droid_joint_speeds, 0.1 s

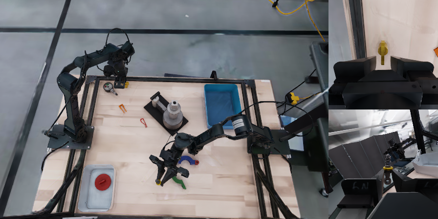R joints 10 133 67 75 -54 29, -219 37 155, -88 46 10, 39 84 -38, 16. L joints 60 114 85 -60 0 -121, 322 262 68, 1 0 -100, -100 1 -1, 23. Camera -297 23 1031, 42 1 -91, 3 -100 1

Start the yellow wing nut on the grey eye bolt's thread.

[0.00, 0.00, 0.00, 0.00, 0.00, 0.00, 1.00, 0.00, 0.03, -0.04, 0.07, 0.00, 0.00, 0.73]
